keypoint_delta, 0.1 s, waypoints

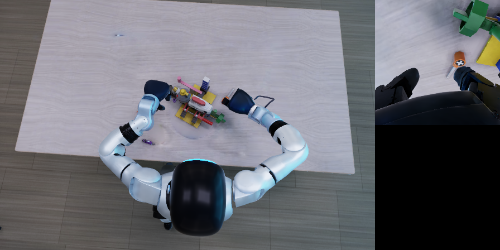R 205 896 295, 13 96 25, -94 5 33, 49, tips -20 60 129, -19 118 127, -51 51 54. L -87 827 282, 10 99 -14, 43 8 90, 26, tips 2 65 127, 3 98 131, 43 43 56. Camera 996, 0 97 23, 100 0 0

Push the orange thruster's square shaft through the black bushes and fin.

R496522532467512479489500493t500501500i500499500m500500500 L446479481493500522483504514t500501500i500499500m500500500
